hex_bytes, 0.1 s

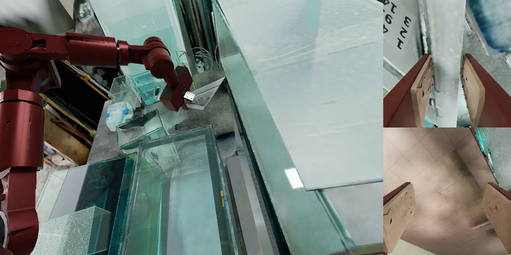R 349 191 -164, 22 97 -7, 51 -6 86, 54. L -153 481 541, 3 98 22, -46 20 -86, 20. Base. Head 34 54. Camera 678, -20 74 64, 96 26 0

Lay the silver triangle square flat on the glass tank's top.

80080080080080080047079D8316F37F07D3747FFF800800800800800
